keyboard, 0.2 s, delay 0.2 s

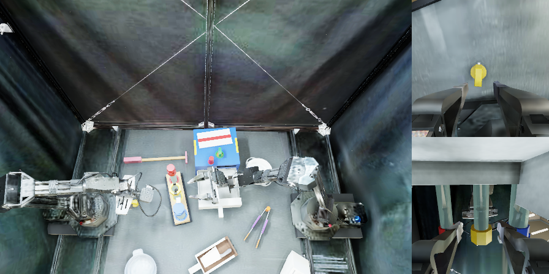R -43 1114 306, -99 5 -16, 16 -1 -99, 50. L -293 1147 267, 7 100 -2, -9 -1 -100, 35. Camera 1228, 1 90 44, 100 -2 0

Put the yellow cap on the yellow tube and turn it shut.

R> x1 L> f1
